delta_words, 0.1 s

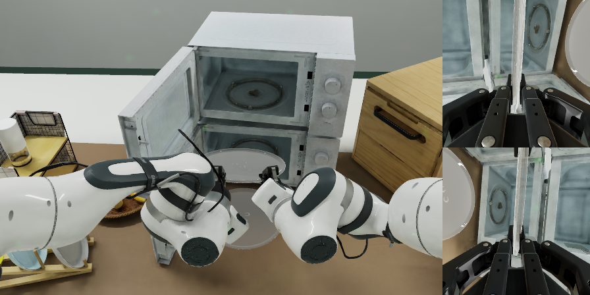R 83 716 783, -21 31 93, -3 -95 31, 10. L -30 713 788, 11 31 94, 1 95 -32, 10. Camera 967, -3 61 79, 100 4 0

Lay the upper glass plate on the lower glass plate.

R left 2 down 48 near 5 tipleft 1 close 10 L right 2 down 48 near 4 cw 1 tipright 1 close 10
